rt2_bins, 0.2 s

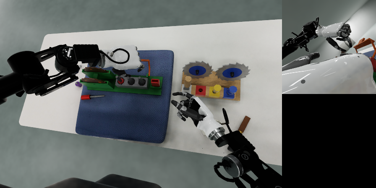R 353 -115 200, 41 83 38, 72 -4 -69, 40, tips -36 117 223, -29 171 204, -40 120 159, -60 125 150, -80 130 142. L 442 42 172, -21 -13 -97, 53 -85 0, 29, tips 36 123 223, 32 168 208, 41 123 159, 61 128 151, 82 135 145. Camera 228 -136 745, 22 23 -95, 14 -97 -20

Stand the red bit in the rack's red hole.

0 128 128 128 128 128 128 134 128 128 128 128 128 128 128 128 128 128 128 128 128 128 128 128 136 131 126 128 132 161 128 128 128 128 128 128 128 128 128 128 128 128 128 128 128
